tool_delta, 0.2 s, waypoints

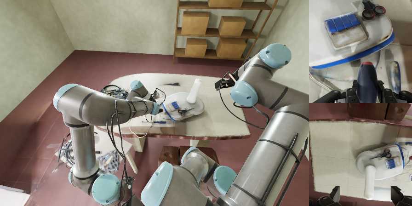R 347 498 515, -1 88 48, -100 1 -3, 88. L -5 871 669, 44 90 -1, 0 -1 -100, 35. Camera 940, -2 76 65, 100 3 0

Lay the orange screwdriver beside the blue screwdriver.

L490513541498500506465
